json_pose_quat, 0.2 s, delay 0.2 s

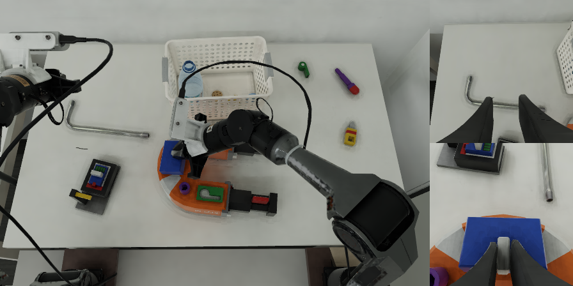R 280 74 130, 7 63 -77, 99 -12 0, 10. L 359 298 306, 66 -1 -75, 0 -100 1, 21. Camera 2 5 856, 39 -1 -92, -1 -100 1
{"right": {"position": [0.280, 0.074, 0.130], "rotation": [0.224, -0.706, -0.624, -0.250], "gripper": 0.010}, "left": {"position": [0.359, 0.298, 0.306], "rotation": [0.004, 0.935, 0.000, 0.354], "gripper": 0.021}}

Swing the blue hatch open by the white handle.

{"right": {"position": [0.285, 0.115, 0.146], "rotation": [0.199, -0.715, -0.630, -0.230], "gripper": 0.008}, "left": {"gripper": 0.022}}
